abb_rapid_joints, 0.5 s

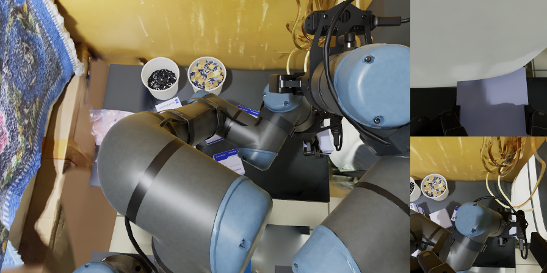R joints -41 -55 -111 -86 70 42, 371 -143 442, 46 0 -89, 4 -100 2, 88. L joints -118 -120 -115 -21 65 58, 413 -258 33, 0 -47 -88, -100 0 0, 59. Camera 69 -3 1028, 32 5 -95, 8 -100 -3
T_ROB_R: MoveAbsJ [-41.3,-54.6,-110.6,-85.8,70.0,41.9], vmax, fine, tool0;
T_ROB_R: g_MoveTo 87.6;
T_ROB_L: MoveAbsJ [-117.8,-120.2,-115.2,-20.6,65.4,58.5], vmax, fine, tool0;
T_ROB_L: g_MoveTo 58.8;

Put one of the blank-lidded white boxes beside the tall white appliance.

T_ROB_L: MoveAbsJ [-117.8,-121.0,-115.2,-19.8,65.4,58.5], vmax, fine, tool0;
T_ROB_L: g_MoveTo 87.6;
